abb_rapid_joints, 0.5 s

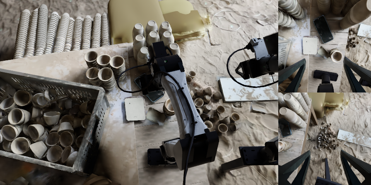R joints 24 78 83 -66 3 5, 300 -89 240, 48 15 -87, 31 -95 0, 77. L joints 14 75 76 -78 1 2, 244 268 197, 24 5 -97, 20 -98 0, 93. Camera -140 333 914, 45 1 -89, -1 -100 -2
T_ROB_R: MoveAbsJ [23.6,77.7,83.2,-65.6,3.0,4.6], vmax, fine, tool0;
T_ROB_R: g_MoveTo 76.7;
T_ROB_L: MoveAbsJ [13.6,74.5,76.3,-77.8,0.5,2.0], vmax, fine, tool0;
T_ROB_L: g_MoveTo 93.2;

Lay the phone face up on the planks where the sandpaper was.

T_ROB_R: g_MoveTo 77.9;
T_ROB_L: MoveAbsJ [13.8,74.5,76.6,-76.5,0.6,2.0], vmax, fine, tool0;
T_ROB_L: g_MoveTo 92.6;
